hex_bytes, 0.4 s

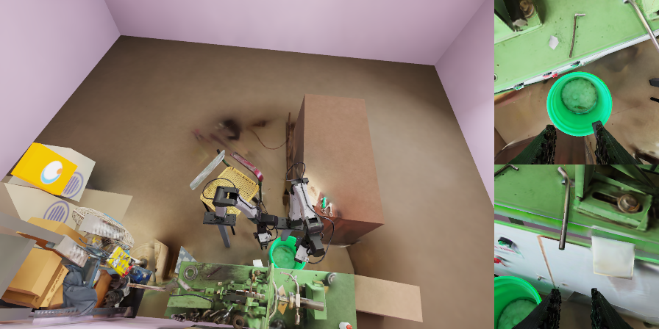R 99 1418 294, 11 60 -79, -98 -5 -18, 23. L 287 1299 238, -16 93 -33, -90 0 43, 28. Camera 1470, 0 85 52, 100 0 0

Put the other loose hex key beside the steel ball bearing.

7FA80F7FB7FE7F3800C4D7F37F480580C7E5808B1B
